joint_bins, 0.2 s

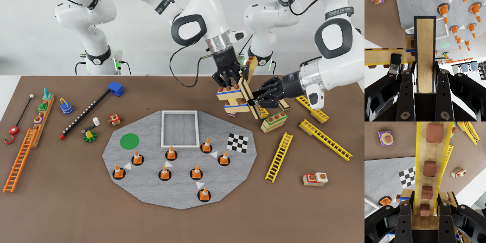R joints 14 17 42 -112 -49 156 -62, 419 194 199, 45 41 -79, 30 77 57, 33. L joints 2 -1 -5 -117 -47 98 -53, 492 224 245, -19 -72 -67, 93 -34 10, 31. Camera 1055 -45 890, -59 4 -81, 3 100 3

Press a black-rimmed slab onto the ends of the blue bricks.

128 128 128 128 128 128 128 0 127 122 127 124 132 135 124 0
